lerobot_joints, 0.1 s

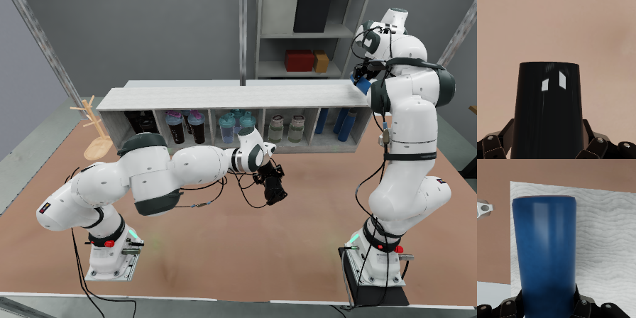R joints 18 28 -38 -72 22 104 154, 722 -618 394, 16 5 -99, -15 99 3, 52. L joints -113 53 54 -101 -78 137 -24, 278 -148 90, 1 -40 -92, 8 -91 40, 77. Camera -441 -3 967, 71 2 -70, 2 -100 -1
{"right_j1.pos": 18.3, "right_j2.pos": 28.5, "right_j3.pos": -38.0, "right_j4.pos": -71.6, "right_j5.pos": 22.3, "right_j6.pos": 103.9, "right_j7.pos": 153.7, "right_grip.pos": 59, "left_j1.pos": -113.0, "left_j2.pos": 53.3, "left_j3.pos": 54.0, "left_j4.pos": -100.7, "left_j5.pos": -78.2, "left_j6.pos": 136.9, "left_j7.pos": -23.8, "left_grip.pos": 87}

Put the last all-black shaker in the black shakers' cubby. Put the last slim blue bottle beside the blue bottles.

{"right_j1.pos": 16.2, "right_j2.pos": 27.0, "right_j3.pos": -37.1, "right_j4.pos": -72.0, "right_j5.pos": 26.0, "right_j6.pos": 103.4, "right_j7.pos": 149.4, "right_grip.pos": 13, "left_j1.pos": -113.3, "left_j2.pos": 43.7, "left_j3.pos": 52.9, "left_j4.pos": -109.8, "left_j5.pos": -86.5, "left_j6.pos": 140.9, "left_j7.pos": -13.3, "left_grip.pos": 42}
